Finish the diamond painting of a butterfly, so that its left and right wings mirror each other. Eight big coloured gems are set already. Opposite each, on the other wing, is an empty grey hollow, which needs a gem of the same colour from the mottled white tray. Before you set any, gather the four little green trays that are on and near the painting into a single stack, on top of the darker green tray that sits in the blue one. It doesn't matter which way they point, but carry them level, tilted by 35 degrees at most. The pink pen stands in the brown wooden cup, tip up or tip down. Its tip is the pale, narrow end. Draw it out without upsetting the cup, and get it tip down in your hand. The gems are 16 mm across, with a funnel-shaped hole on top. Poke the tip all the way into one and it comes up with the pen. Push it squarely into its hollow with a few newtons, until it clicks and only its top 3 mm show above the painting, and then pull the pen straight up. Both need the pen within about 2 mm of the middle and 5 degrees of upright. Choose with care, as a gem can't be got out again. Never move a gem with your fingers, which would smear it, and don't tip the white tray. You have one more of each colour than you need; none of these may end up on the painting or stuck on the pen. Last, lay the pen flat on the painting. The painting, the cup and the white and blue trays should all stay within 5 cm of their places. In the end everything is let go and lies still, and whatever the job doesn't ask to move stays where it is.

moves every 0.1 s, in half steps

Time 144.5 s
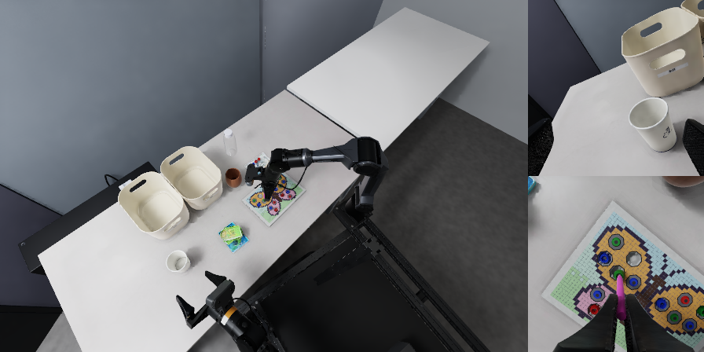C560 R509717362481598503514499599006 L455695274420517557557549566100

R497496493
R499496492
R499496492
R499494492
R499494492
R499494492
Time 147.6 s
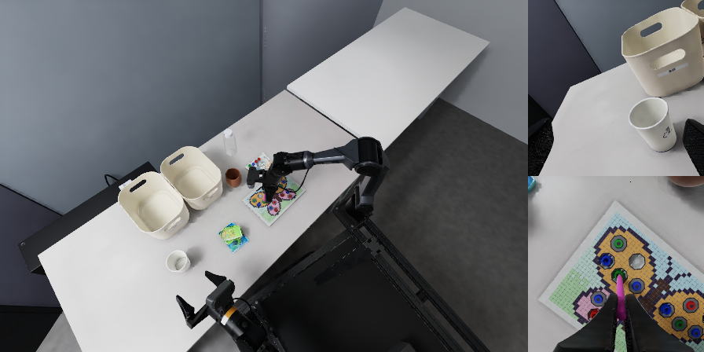C560 R509720361478598504513499599006 L455695274420517557557549566100

R506520500
R506520500
R506520500
R501500502
R494478502
R494466502
R496452501
R494454528502504499495
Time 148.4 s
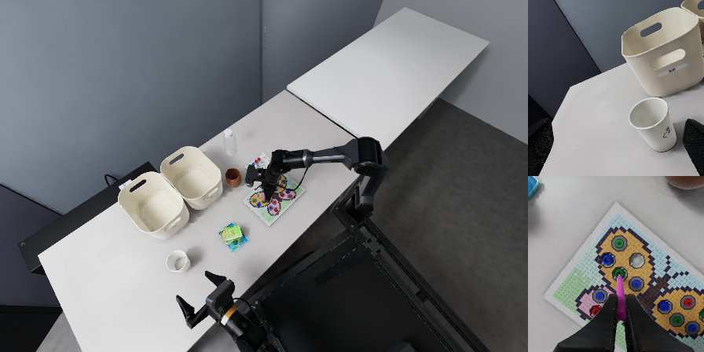C560 R508717361480598503513499599006 L455695274420517557557549566100

R492458555502510499495
R489466580500516500495
R487478591500520500495
R488490587499520498495
R489492584499520498495
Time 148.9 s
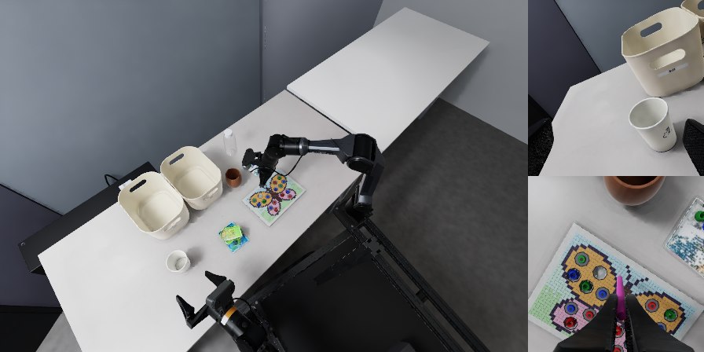C560 R505713376480598506525499597006 L455695274420517557557549566100

R488492587499520498495
R489490584499518498495
R489490586501520497495
R490490588499520498495
R491490585499520498495
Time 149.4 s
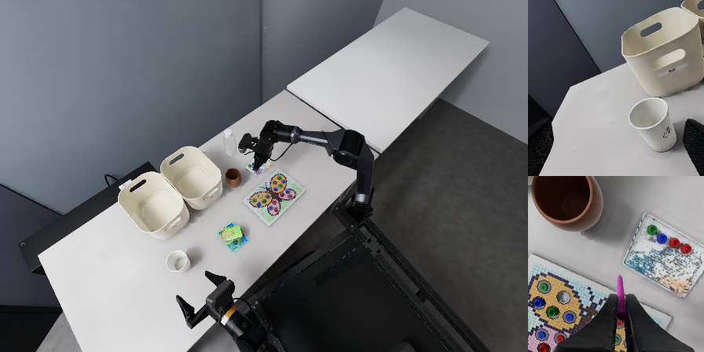C560 R502713393481598508538499592006 L455695274420517557557549566100

R492490587499522498495
R492490583499520498495
R494490576499520498495
R499490556499516498495
R502494547499512498495
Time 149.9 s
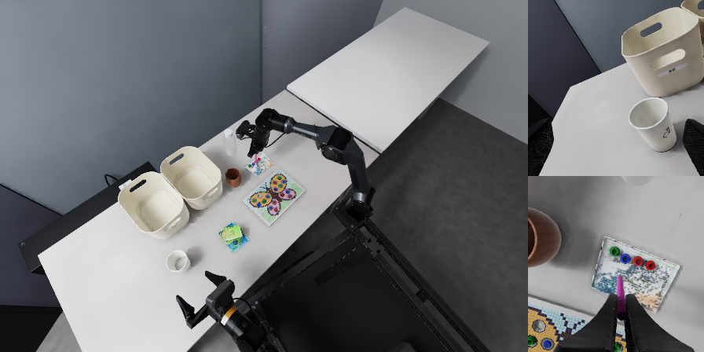C560 R499713407482598510548500587006 L455695274420517557557549566100

R502496542502508499495
R501496540502508499495
R502496536502508499495
R502494532502506499495
R505492524
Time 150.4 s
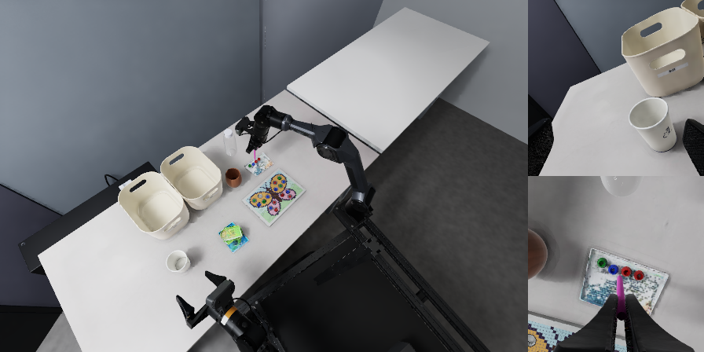C560 R498714412482598511551500586006 L455695274420517557557549566100

R507496517
R507500512
R509502511500502496495
R509504511
R507504512
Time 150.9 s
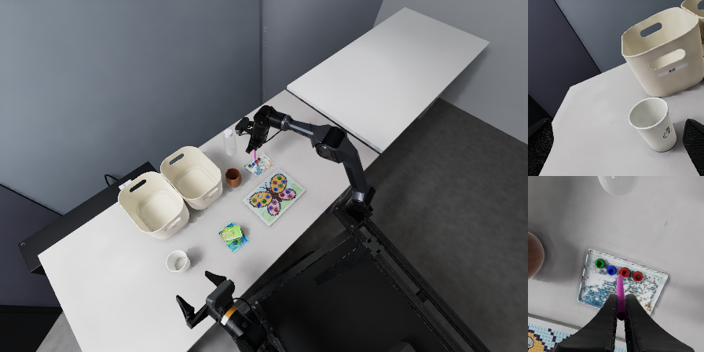C560 R498716412482598510552500586006 L455695274420517557557549566100

R507500512
R507498512
R506498510
R506496510
R507496512
R507496512
R507496512
R506496510
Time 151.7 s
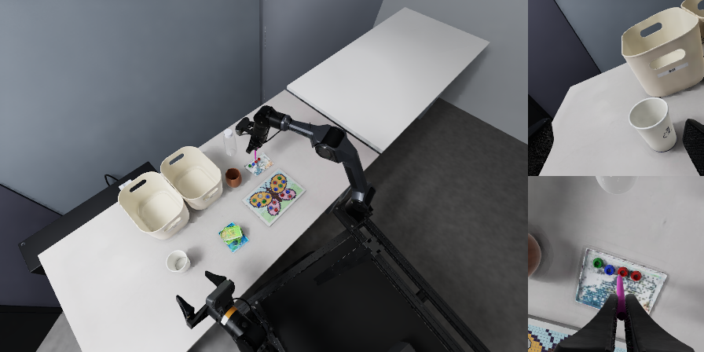C560 R498716413483598511552500585006 L455695274420517557557549566100

R505496507
R501496504
hold
hold
hold
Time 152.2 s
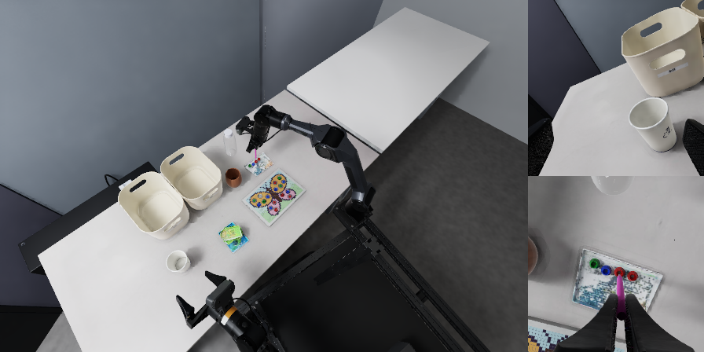C560 R499716414483598511552499585006 L455695274420517557557549566100

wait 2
R500504500
R500506500
R500508500
R500510500
R500512500
R500516500
R500516500
R498516501
R498516501
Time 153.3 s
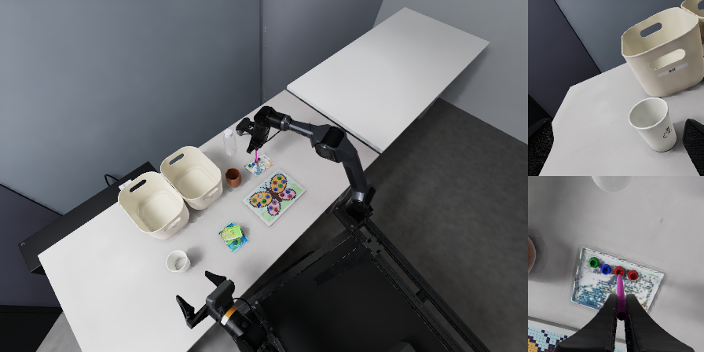C560 R499717414484598511552499585006 L455695274420517557557549566100

R498516501
R498518501
R498520501
R500524500
R504530499
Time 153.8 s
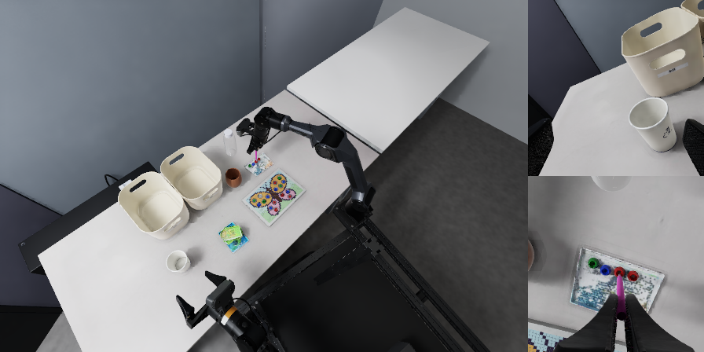C560 R499718414484598511552499585006 L455695274420517557557549566100

R502530499
R502530499
R502528499
R502528499
R498510501
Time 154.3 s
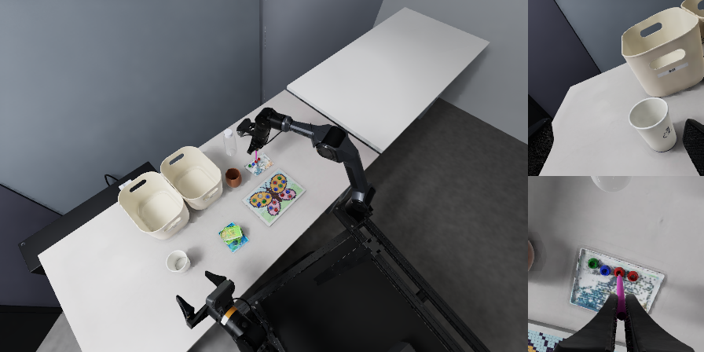C560 R499718414483598512553499585006 L455695274420517557557549566100

R494490502
R494474502
R496454501501500502495
R503452471501494502495
R508458441500488500495
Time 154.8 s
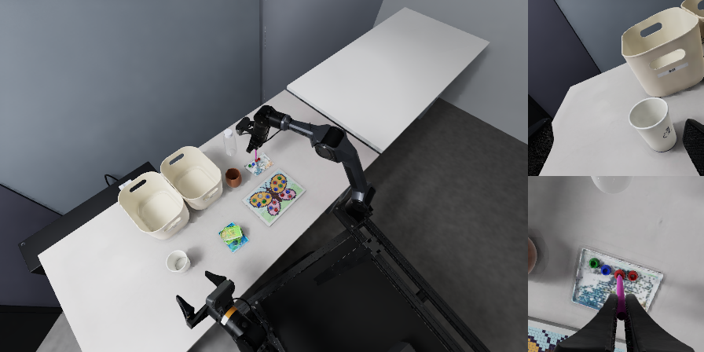C560 R499716413484598511552499585006 L455695274420517557557549566100

R505466444500490500495
R504476429500484500495
R506484418500480500495
R509486410501478502495
R503484406502476506495
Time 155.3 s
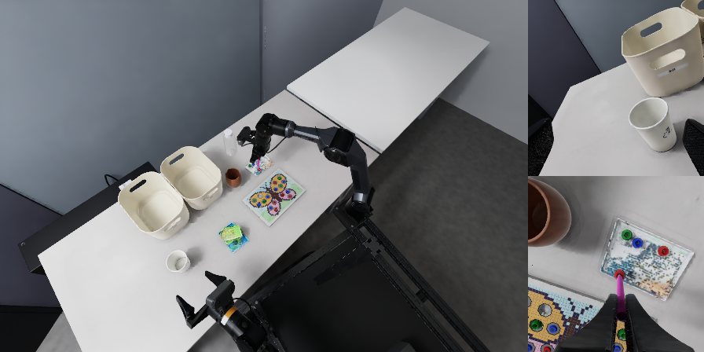C560 R502714398486599508543499590006 L455695274420517557557549566100

R500484405503474507495
R500486405500474506495
R497484434500482506495
R499484434500482506495
R501484426500480506495
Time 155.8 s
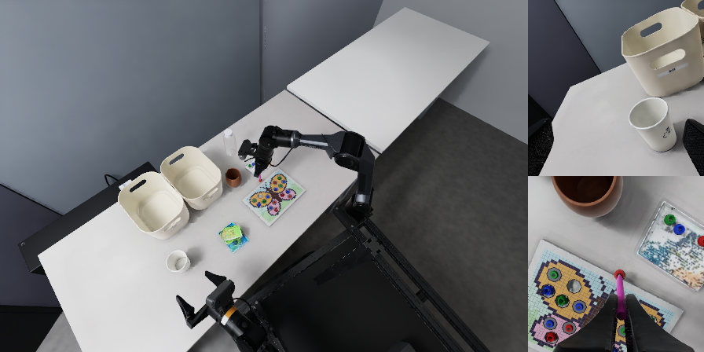C560 R503714384484599507532499595006 L455695274420517557557549566100

R500486420500478506495
R498486432500482506495
R498488442500486506495
R500492452500488506495
R499492455500490506495
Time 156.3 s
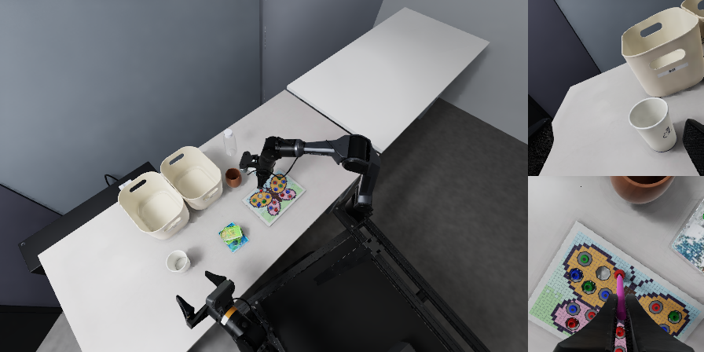C560 R504715372483598505522499598006 L455695274420517557557549566100

R497492460500492506495
R497490467500494504495
R497488475500496504495
R498490484500498506495
R497496488500498506495
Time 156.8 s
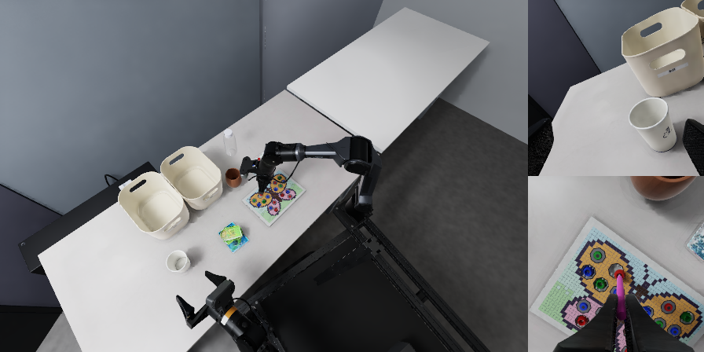C560 R505716368483598504519499598006 L455695274420517557557549566100

R496496491
R494496491
R496494491
R496496491
R496494491
